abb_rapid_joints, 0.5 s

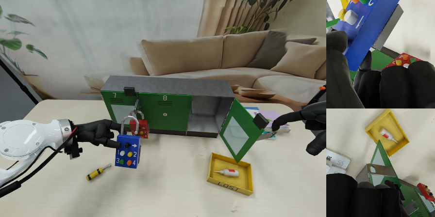R joints -9 4 9 -104 12 -21 51, 364 -367 287, -41 49 -77, -89 -1 46, 87, tips -44 -97 204, -39 -206 197, -20 -127 109, -5 -129 101, 11 -124 92. L joints 75 -34 -63 -105 -13 8 -33, 412 127 217, -28 -93 -25, 78 -6 -62, 21, tips -21 121 189, -25 152 183, -34 122 110, -15 126 105, -3 128 97. Camera 161 -12 613, 71 1 -70, 0 -100 -1
T_ROB_R: MoveAbsJ [-8.7,4.3,9.3,-103.7,11.5,-20.7,51.3], vmax, fine, tool0;
T_ROB_R: g_MoveTo 86.6;
T_ROB_R: Set_thumb [-43.5,-96.6,203.9];
T_ROB_R: Set_index [-38.8,-205.6,197.4];
T_ROB_R: Set_middle [-19.8,-126.9,109.2];
T_ROB_R: Set_ring [-4.9,-128.9,101.0];
T_ROB_R: Set_little [11.0,-124.3,92.3];
T_ROB_L: MoveAbsJ [74.8,-34.4,-62.8,-105.4,-12.6,7.8,-33.1], vmax, fine, tool0;
T_ROB_L: g_MoveTo 20.6;
T_ROB_L: Set_thumb [-21.1,121.0,188.7];
T_ROB_L: Set_index [-24.5,152.1,182.9];
T_ROB_L: Set_middle [-33.5,122.3,109.9];
T_ROB_L: Set_ring [-14.7,126.0,104.5];
T_ROB_L: Set_little [-2.8,128.1,97.1];

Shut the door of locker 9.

T_ROB_R: MoveAbsJ [-9.6,4.0,7.5,-99.4,12.8,-26.2,43.5], vmax, fine, tool0;
T_ROB_R: g_MoveTo 94.6;
T_ROB_R: Set_thumb [-48.6,-92.1,203.6];
T_ROB_R: Set_index [-43.9,-209.5,196.3];
T_ROB_L: g_MoveTo 0.0;
T_ROB_L: Set_thumb [-21.4,121.2,188.7];
T_ROB_L: Set_index [-24.7,152.4,183.1];
T_ROB_L: Set_ring [-14.8,126.0,104.5];
